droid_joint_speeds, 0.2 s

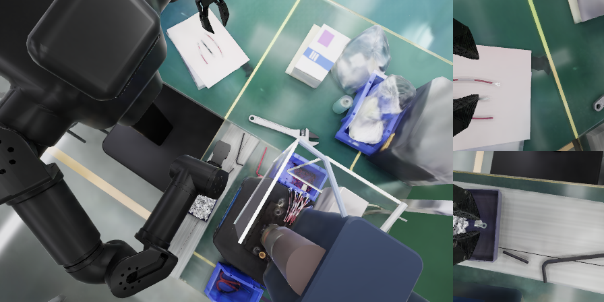R joints -63 -28 103 -116 -31 76 20, 273 -74 50, -1 3 -100, 99 17 0, 17. L joints 102 25 34 -122 22 -4 -20, -34 430 122, 41 -14 -90, -34 -94 0, 49. Camera 343 -85 1038, -9 14 -99, 84 55 0

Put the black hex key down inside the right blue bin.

[-0.08, -0.03, -0.04, -0.15, -0.05, 0.06, 0.05, 0.81, 0.00, 0.00, 0.00, 0.00, 0.00, 0.00, 0.00, 0.47]
